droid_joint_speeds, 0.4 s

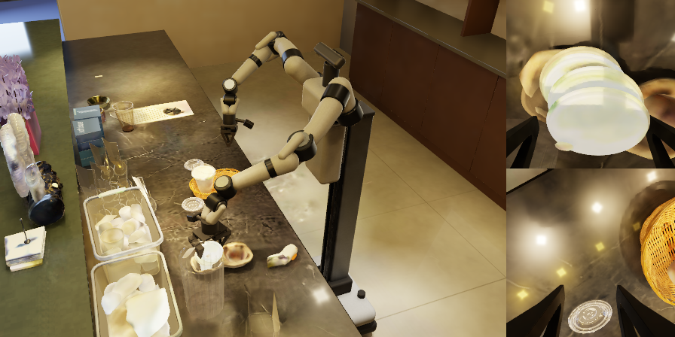R joints -44 94 -62 -117 -44 -40 -30, 305 -295 123, 10 24 -97, 41 87 26, 44. L joints -61 28 -62 -48 -2 28 -64, 559 300 85, 3 1 -100, -93 -36 -3, 88. Camera 831 1502 1261, -28 -78 -56, -94 34 0

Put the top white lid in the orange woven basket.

[0.00, 0.00, 0.00, 0.00, 0.00, 0.00, 0.00, 0.50, 0.00, 0.00, 0.00, 0.00, 0.00, 0.00, 0.00, 0.00]
